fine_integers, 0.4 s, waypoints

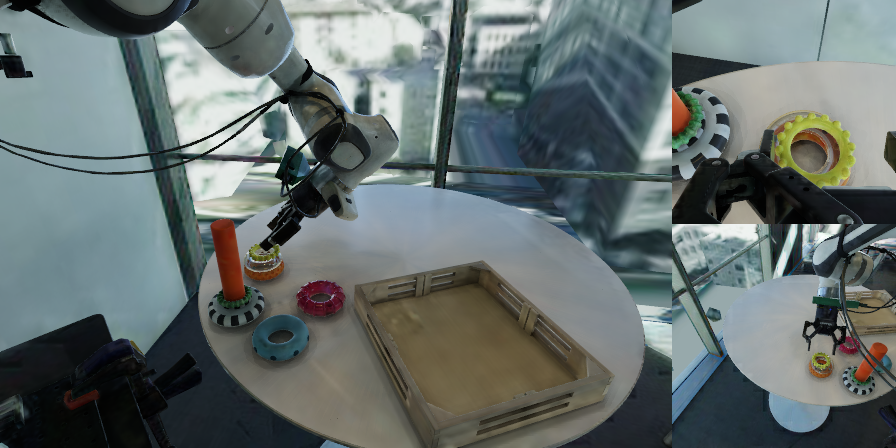R 529 222 83, -57 48 -67, 64 77 1, 81. Camera 206 -425 495, 55 69 -48, 78 -63 -1
52851,22222,8285,-7917,-21965,-3603,8093

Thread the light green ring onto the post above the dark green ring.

52267,21992,7078,-7923,-22056,-3440,7986
